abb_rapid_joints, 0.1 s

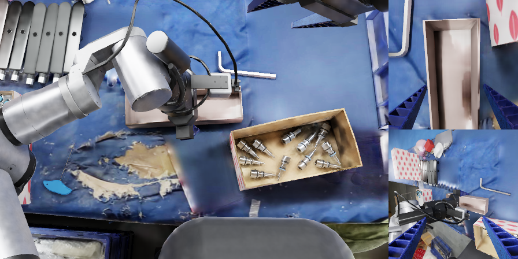R joints -84 -64 38 -82 65 -84 133, 445 -90 307, 16 64 -75, 5 -76 -64, 99. L joints -66 46 -55 -100 77 77 113, 371 40 29, 1 -33 -94, -100 -5 1, 99. Camera 161 8 865, 19 4 -98, 1 -100 -4
T_ROB_R: MoveAbsJ [-84.3,-63.9,38.4,-82.3,65.3,-84.0,133.1], vmax, fine, tool0;
T_ROB_R: g_MoveTo 99.2;
T_ROB_L: MoveAbsJ [-65.7,45.7,-55.2,-99.7,76.7,76.9,112.5], vmax, fine, tool0;
T_ROB_L: g_MoveTo 98.8;

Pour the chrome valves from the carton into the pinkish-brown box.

T_ROB_R: g_MoveTo 99.9;
T_ROB_L: MoveAbsJ [-66.9,47.8,-52.8,-102.1,79.3,78.7,111.2], vmax, fine, tool0;
T_ROB_L: g_MoveTo 99.7;
